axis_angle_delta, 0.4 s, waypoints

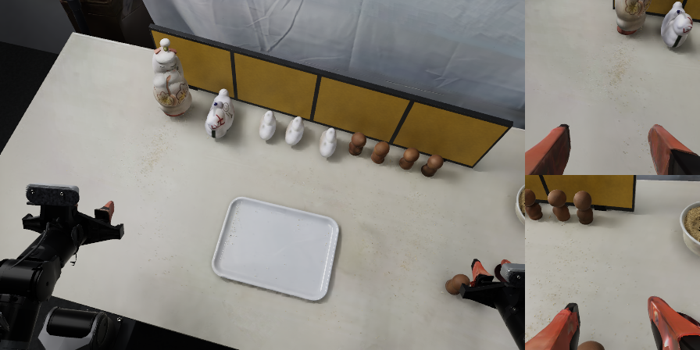R 313 -420 130, 81 19 -55, 20 -98 -3, 54. L 199 330 228, 74 14 -66, 17 -99 -2, 57. Camera -8 -48 985, 42 11 -90, 26 -97 0

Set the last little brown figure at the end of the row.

right position: -8.2 2.1 -2.3; rotation: -0.18 0.45 -0.87 9.9; gripper: 5.5
left position: 0.0 0.0 0.0; gripper: 5.8
